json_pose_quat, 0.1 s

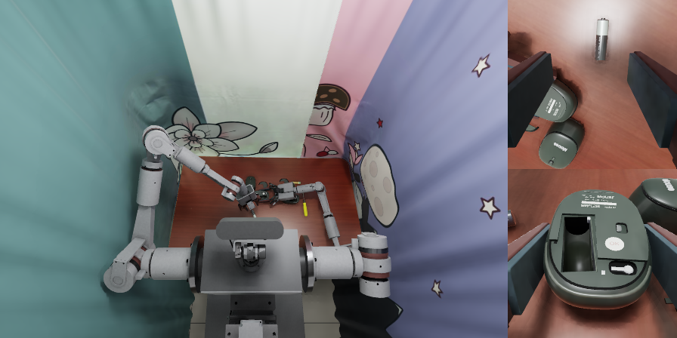R 408 -40 24, 0 92 -40, 100 0 0, 57. L 316 8 121, 0 -16 -99, -44 88 -14, 49. Camera -102 -19 1346, 46 1 -89, 0 -100 -1
{"right": {"position": [0.408, -0.040, 0.024], "rotation": [0.385, -0.592, -0.593, -0.388], "gripper": 0.057}, "left": {"position": [0.316, 0.008, 0.121], "rotation": [0.018, 0.228, -0.970, 0.079], "gripper": 0.049}}

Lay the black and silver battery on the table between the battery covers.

{"right": {"gripper": 0.017}, "left": {"position": [0.316, 0.005, 0.071], "rotation": [0.008, 0.207, -0.977, 0.058], "gripper": 0.050}}
